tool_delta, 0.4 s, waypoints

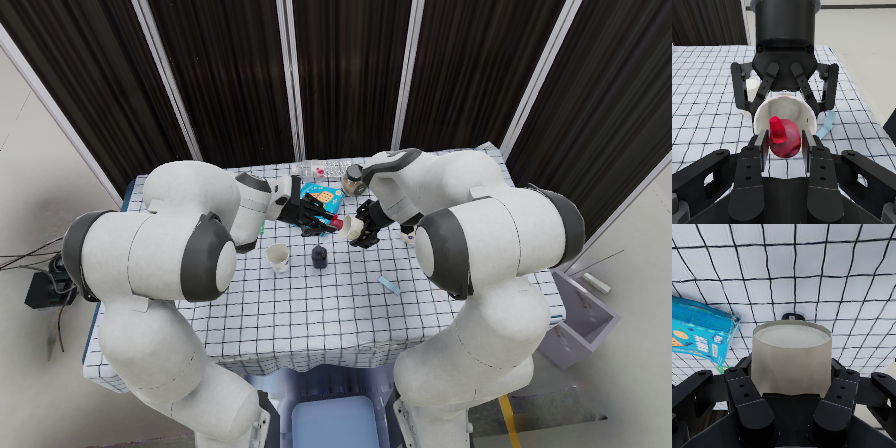R 42 963 634, -61 79 -1, 3 0 -100, 55. L -25 902 631, 85 53 2, 2 -1 -100, 30. Camera 1114, -1 82 57, 100 1 0

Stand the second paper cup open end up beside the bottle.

R500500500500500500501 L499500531501499500475
